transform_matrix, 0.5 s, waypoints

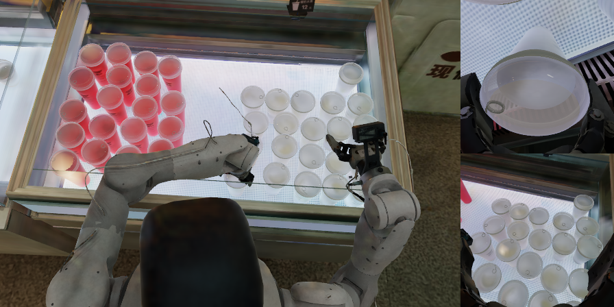R 458 -348 450, 94 24 -25, 25 -97 2, 126. L 419 -59 127, 5 -2 -100, -42 -91 0, 101. Camera -5 -48 1331, 39 1 -92, 6 -100 1
right matrix: 0.242 0.253 0.937 0.458 0.084 -0.967 0.239 -0.348 0.967 0.021 -0.255 0.450; gripper: 0.126
left matrix: 0.907 -0.419 0.048 0.419 -0.419 -0.908 -0.018 -0.059 0.051 -0.004 -0.999 0.127; gripper: 0.101

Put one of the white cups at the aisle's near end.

left matrix: 0.906 -0.420 0.043 0.424 -0.420 -0.907 -0.019 0.013 0.047 -0.001 -0.999 0.161; gripper: 0.077
